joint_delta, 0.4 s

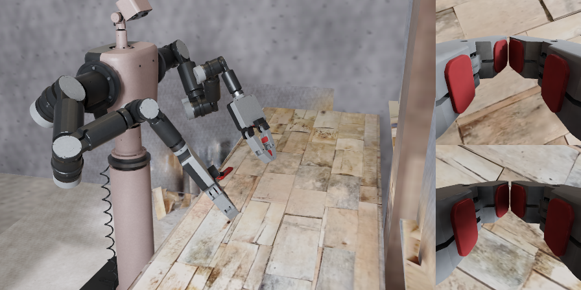R joints -51 42 -145 126 41 -74 -147, 524 -315 135, 50 29 -82, 51 -86 0, 13. L joints -119 -109 146 -109 8 114 -38, 525 142 135, 54 -19 -82, -33 -94 0, 13. Camera 939 -1620 855, -32 88 -34, 94 34 0

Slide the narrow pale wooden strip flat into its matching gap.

R497506494501494501505499 L504501502500501498499500
